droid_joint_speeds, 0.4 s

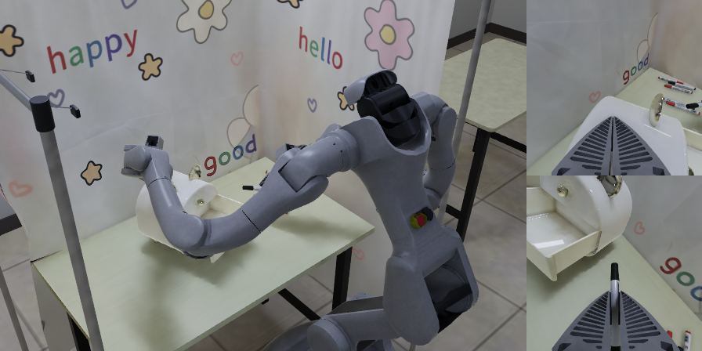R joints -60 -19 -20 -138 -45 -58 60, 484 -52 147, 59 41 -69, 77 -56 32, 13. L joints 29 55 9 -103 -27 52 -51, 621 242 251, 52 -55 -66, -73 -69 0, 0. Camera -794 1015 1332, 63 -53 -56, -64 -77 0

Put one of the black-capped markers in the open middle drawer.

[0.12, -0.02, -0.13, -0.07, 0.11, -0.07, 0.05, 1.00, 0.00, 0.00, 0.00, 0.00, 0.00, 0.00, 0.00, 1.00]
